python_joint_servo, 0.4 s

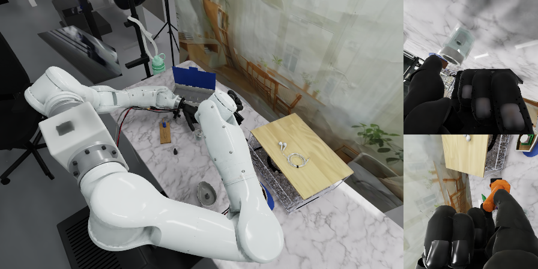R joints -25 -46 29 -120 -52 -19 60, 461 -75 344, 13 -14 -98, -77 -64 -1, 14, tips 7 -129 190, 20 -144 183, 11 -119 114, 15 -111 103, 21 -115 96. L joints 65 -56 -53 -56 32 -48 -9, 462 146 67, -35 -72 -60, 92 -37 -9, 37, tips -33 132 202, -25 169 202, -11 118 119, -7 114 105, 2 117 92. Camera 42 -428 964, 37 47 -80, 79 -61 0
right.servo_j([-0.439, -0.797, 0.501, -2.100, -0.903, -0.324, 1.054])
right.gripper.move(0.014)
right.move_thumb(0.007, -0.129, 0.190)
right.move_index(0.020, -0.144, 0.183)
right.move_middle(0.011, -0.119, 0.114)
right.move_ring(0.015, -0.111, 0.103)
right.move_little(0.021, -0.115, 0.096)
left.servo_j([1.129, -0.971, -0.930, -0.980, 0.561, -0.842, -0.156])
left.gripper.move(0.037)
left.move_thumb(-0.033, 0.132, 0.202)
left.move_index(-0.025, 0.169, 0.202)
left.move_middle(-0.011, 0.118, 0.119)
left.move_ring(-0.007, 0.114, 0.105)
left.move_little(0.002, 0.117, 0.092)

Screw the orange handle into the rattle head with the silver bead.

right.servo_j([-0.434, -0.671, 0.491, -2.147, -1.028, -0.577, 0.789])
right.gripper.move(0.000)
left.servo_j([1.112, -0.952, -0.876, -0.983, 0.533, -0.826, -0.124])
left.gripper.move(0.039)
